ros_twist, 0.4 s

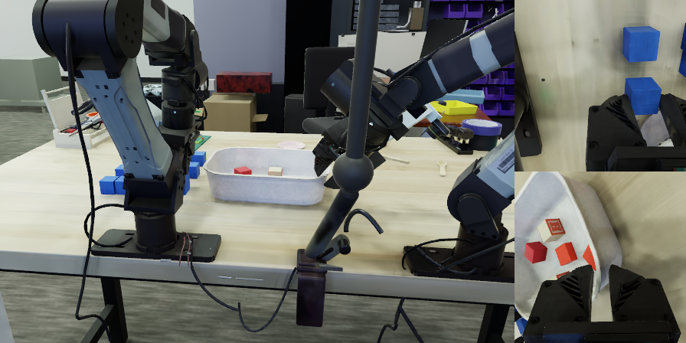R 193 -28 58, 62 32 -72, -40 -66 -64, 16. L 167 261 55, 11 12 -99, 99 -2 11, 30. Camera -547 22 349, 93 10 -36, 11 -99 0

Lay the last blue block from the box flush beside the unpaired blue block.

right_twist: {linear: {x: 0.000, y: 0.000, z: 0.000}, angular: {x: 0.00, y: 0.00, z: 0.00}}
right_gripper: {position: 0.016}
left_twist: {linear: {x: -0.002, y: 0.017, z: -0.027}, angular: {x: 0.00, y: 0.02, z: -0.01}}
left_gripper: {position: 0.018}
